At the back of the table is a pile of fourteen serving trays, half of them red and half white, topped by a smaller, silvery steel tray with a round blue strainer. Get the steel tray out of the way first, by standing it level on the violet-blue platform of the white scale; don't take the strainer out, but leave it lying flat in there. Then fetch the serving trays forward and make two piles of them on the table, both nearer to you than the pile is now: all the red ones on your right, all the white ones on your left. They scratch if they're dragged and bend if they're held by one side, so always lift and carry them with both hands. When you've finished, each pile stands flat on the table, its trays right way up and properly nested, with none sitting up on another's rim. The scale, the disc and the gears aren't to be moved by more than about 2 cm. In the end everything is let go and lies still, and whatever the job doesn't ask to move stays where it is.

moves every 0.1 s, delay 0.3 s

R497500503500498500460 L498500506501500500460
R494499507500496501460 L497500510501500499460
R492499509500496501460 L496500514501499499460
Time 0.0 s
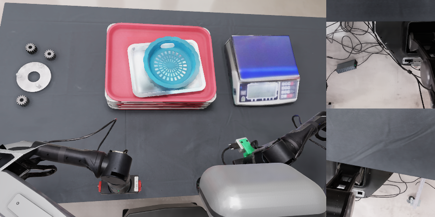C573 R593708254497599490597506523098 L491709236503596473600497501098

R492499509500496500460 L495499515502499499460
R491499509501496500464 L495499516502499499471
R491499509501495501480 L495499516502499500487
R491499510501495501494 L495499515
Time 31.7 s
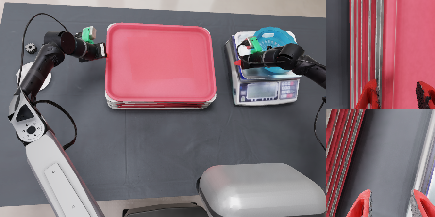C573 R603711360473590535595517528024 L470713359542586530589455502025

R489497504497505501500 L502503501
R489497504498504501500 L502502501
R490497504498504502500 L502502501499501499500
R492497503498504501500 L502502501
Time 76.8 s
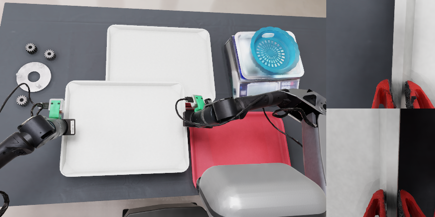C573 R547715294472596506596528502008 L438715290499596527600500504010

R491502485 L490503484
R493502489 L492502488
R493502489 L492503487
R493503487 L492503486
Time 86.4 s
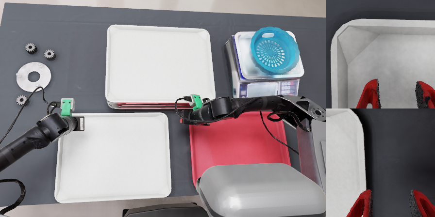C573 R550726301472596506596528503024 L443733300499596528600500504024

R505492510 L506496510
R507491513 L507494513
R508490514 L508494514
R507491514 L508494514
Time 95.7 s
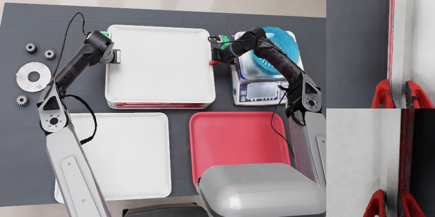C573 R580723362472596506596528502008 L471723360499596527600500503010

R500490503 L500491502
R500495501 L500496501
R500496501 L501497500
R500496501 L501496500
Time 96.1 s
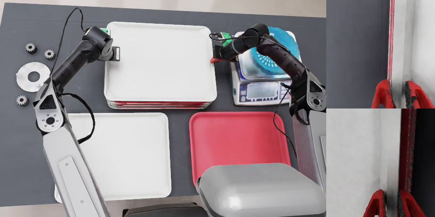C573 R579718363472596507596528502008 L471719360499596527600500503010

R500496501 L501496501
R500496501 L500496501
R500497501 L500498501
hold
hold
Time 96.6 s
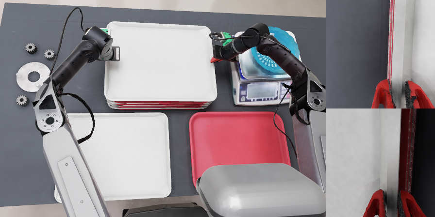C573 R579718363472596507596528502008 L471718360499596527600500503010

hold
R497500495 L497500494
R494500490 L494500489
R494500487 L492500487
R494501487 L491501487
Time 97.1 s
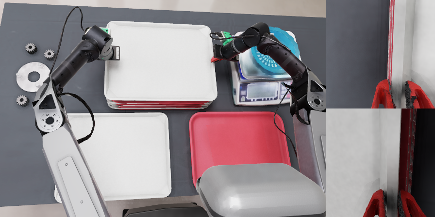C573 R579717362472596506596528502008 L471718360499596527600500503010

R495501488 L491501487
R495502488 L491502486
R494502487 L491502486
R494503487 L491502486
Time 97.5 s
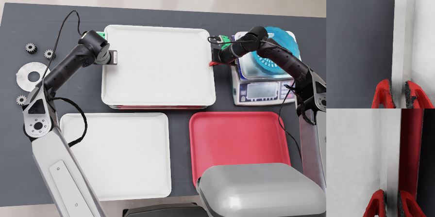C573 R577717357472596506596528502008 L469717354500596527600500503010

R497503492 L493501491
R496503492 L493501491
R495503490 L492501489
R493504487 L492502486
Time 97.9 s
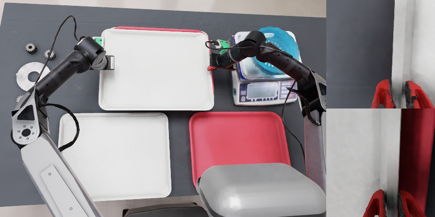C573 R574717352472596506596528502008 L466717349500596527600500503010

R493504487 L491502486
R494504487 L491502486
R494503487 L491501486
R494503487 L492501486
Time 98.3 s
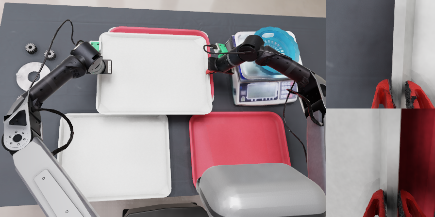C573 R573717348472596506596528502008 L464717345500596527600500503010

R493503487 L492501486
R496504491 L494502491
R496504492 L494502491
R494503490 L493502489
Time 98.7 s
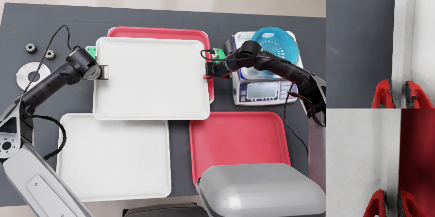C573 R570717343472596506596528502008 L462717340500596527600500503010

R493503487 L492501486
R493503486 L491501485
R493503487 L492502485
R493503487 L492503485
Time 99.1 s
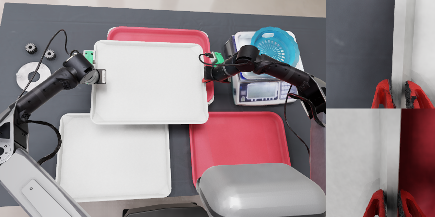C573 R568717338472596506596528502008 L460717335500596527600500503010

R493503487 L492502485
R493503487 L492502485
R496503491 L494502490
R496504491 L494502490500499501491
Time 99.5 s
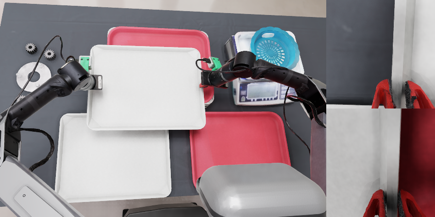C573 R565717333472596506596528502008 L457717330500596527600500503010

R494503489 L494502488
R493503487 L493502486
R492503487 L491502485
R493503487 L491502485
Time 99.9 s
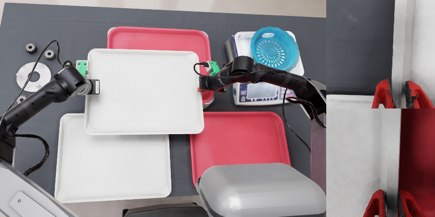C573 R564717329472596506596528502008 L455717326499596527600500503010

R493503486 L491502485
R493503487 L491502485
R493503487500499500493 L492502485
R495503492 L494502490
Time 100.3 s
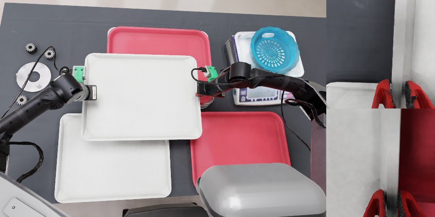C573 R561717323472596506596528502008 L453717320499596527600500503010

R494503491 L493502490
R493503489 L492502488
R492503486 L491502485
R492503486 L491502485
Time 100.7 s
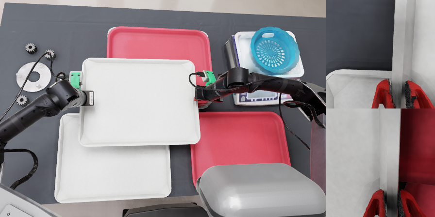C573 R559717319472596506596528502008 L451717316499596527600500504010

R492503487 L490502485
R491503487 L490502485
R491503487 L490502485
R492503487 L491502485
